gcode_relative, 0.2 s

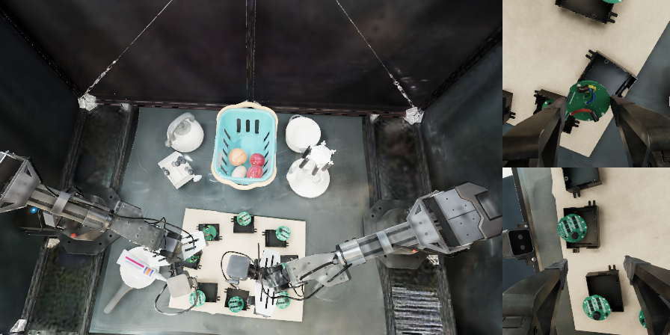R -172 -31 109, -18 42 -89, 96 -14 -26, 54. L -92 142 90, -9 -18 -98, -37 92 -14, 41. Camera -149 -20 959, 34 1 -94, 4 -100 1

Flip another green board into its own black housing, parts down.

T1 G91 G1 X-0.2 Y0.3 Z0.8 A-1.1 B-0.4 C-0.1 S54.5
T2 G91 G1 X-1.7 Y4.9 Z-4.3 A2.8 B-0.6 C0.4 S30.1
